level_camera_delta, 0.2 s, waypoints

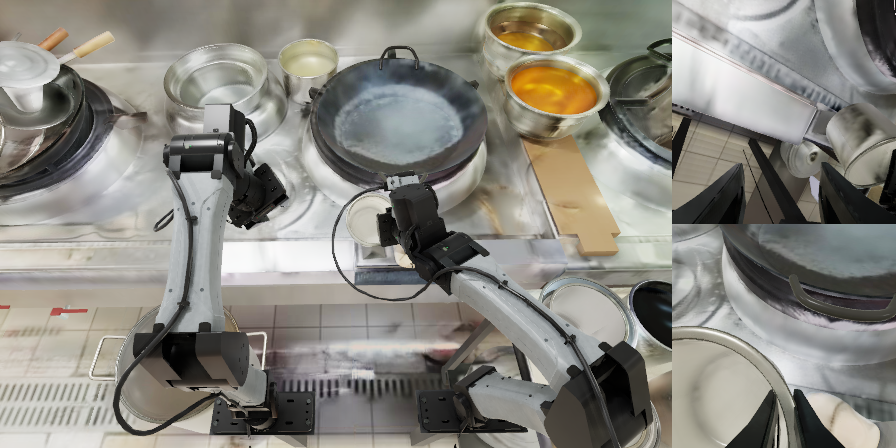R 102 641 457, -15 57 80, 98 -2 19, 10. L -131 569 416, 26 91 33, 80 -39 45, 44. Camera 859, -2 83 56, 100 3 0

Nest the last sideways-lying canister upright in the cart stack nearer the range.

R526492488494508501490 L461497493506506513501
